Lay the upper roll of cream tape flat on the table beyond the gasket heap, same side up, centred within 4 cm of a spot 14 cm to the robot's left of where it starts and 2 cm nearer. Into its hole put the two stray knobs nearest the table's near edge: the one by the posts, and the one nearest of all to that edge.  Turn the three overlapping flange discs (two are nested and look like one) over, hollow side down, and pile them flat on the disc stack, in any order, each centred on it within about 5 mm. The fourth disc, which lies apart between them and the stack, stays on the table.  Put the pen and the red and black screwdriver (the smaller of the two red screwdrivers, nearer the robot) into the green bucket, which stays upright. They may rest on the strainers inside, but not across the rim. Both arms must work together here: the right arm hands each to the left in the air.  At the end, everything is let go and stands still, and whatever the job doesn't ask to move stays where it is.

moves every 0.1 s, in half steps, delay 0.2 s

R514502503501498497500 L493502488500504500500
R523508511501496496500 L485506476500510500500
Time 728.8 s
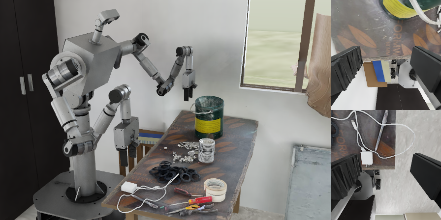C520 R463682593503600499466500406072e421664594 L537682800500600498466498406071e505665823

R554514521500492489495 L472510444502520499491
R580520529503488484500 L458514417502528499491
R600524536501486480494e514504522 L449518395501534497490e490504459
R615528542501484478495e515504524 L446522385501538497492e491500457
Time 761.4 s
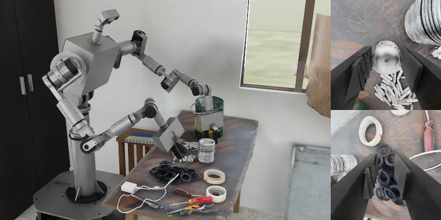C520 R521698626543590511445536424024e430667610 L565719709509598485414500449040e516638778

R536568417479490518505e544470499
R531566432481490518505
R522544454487494511500
R513524472494496506500
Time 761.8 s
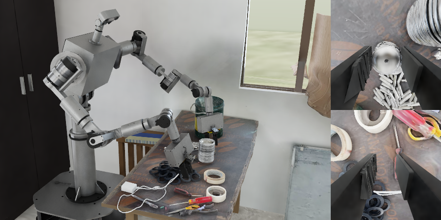C520 R528712608529596499448514416029e437661607 L565720709509598485414500449040e515637777

R506510487
hold
hold
hold
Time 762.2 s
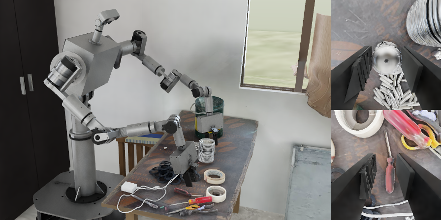C520 R530716604526596496449511415029e441658607 L565720709509598485414500449040e515637777

R500512500499500503500 L499504498
R499522498499500504500 L501508496
R498540501503500508500 L501508496
R499552498503500508500 L499508498
R499550504502500506500 L500506500
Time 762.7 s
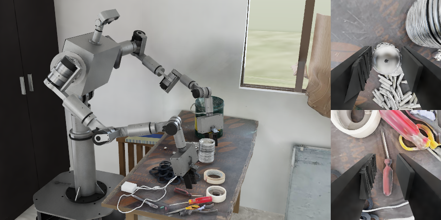C520 R530720602524597495449508415029e442658611 L564721708509598485414500449040e514637775

R499544503
R499532503
R499522503
R501510502501500502471
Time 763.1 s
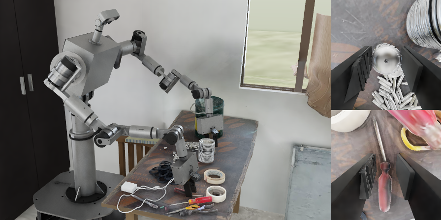C520 R530729602521598496448508415029e444658616 L564722708509598485414500449040e514637775

R500502500501500502471
R500500500501500502484
R501500502501500502484
R501502502501500502484
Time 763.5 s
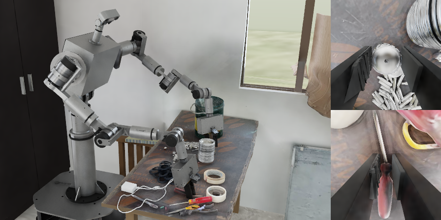C520 R530731602521598496448508415017e444658617 L564722708509598485414500449040e514637775

hold
hold
hold
hold
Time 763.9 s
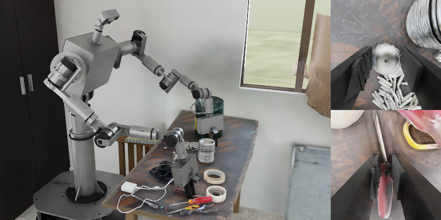C520 R530731602521598496448508415017e444658618 L564722708509598485414500449040e514637775

R500490500 L498500501500500500514
R500482500 L498498501500500500512
R504478501499502498490
R505476502501504497490
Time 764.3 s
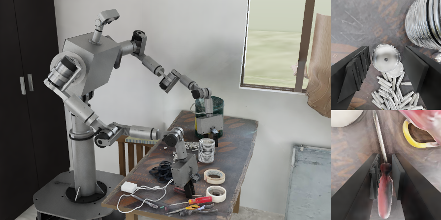C520 R530729602521598496448508415017e444658618 L564721707509598484414500450053e514637775

R519484510504520492490 L500490500
R533492516505534485490 L502480499
R530480519507530485490 L499462504503494501500
R524464515508524487490 L495448510503486503500
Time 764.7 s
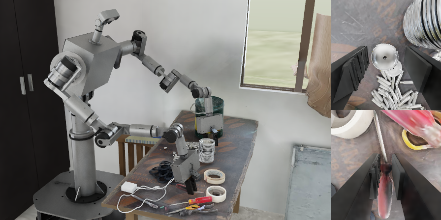C520 R534725604527596495437514423017e443659620 L564720708509598484414500450052e515637776

R512424510515510482490 L482426515502468506500
R501390510522498477490 L467406520503452509500
R489404540528490488490 L450410514490458520495
R480428575532484499490 L437418508476466528495
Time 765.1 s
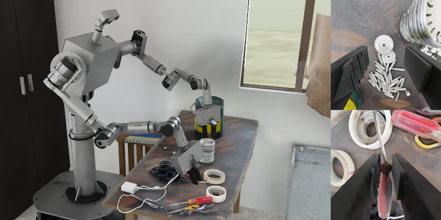C520 R537710608539592504434531431017e442660622 L559704711507599490428498430052e519637782

R474444601533480503490 L429428509470472536500
R471450615534476507490 L425432506465476540500
R469454622534476507490 L425436504464478543500
R471452621534476505490 L423440500467480544500
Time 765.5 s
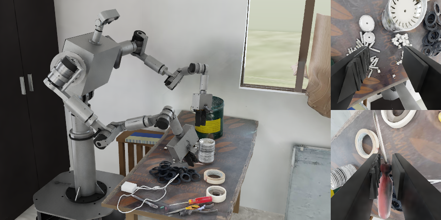C520 R530697627534589531443546432016e443659623 L544687712486594468450466420047e521642793

R474460622530478502490e497504492 L425454493471482542500
R475468615525480499490 L426466484472484542500e459558523
R482472628523480494490 L428480477476486540494e453556511
R487476628519482489490 L430488470479488537494
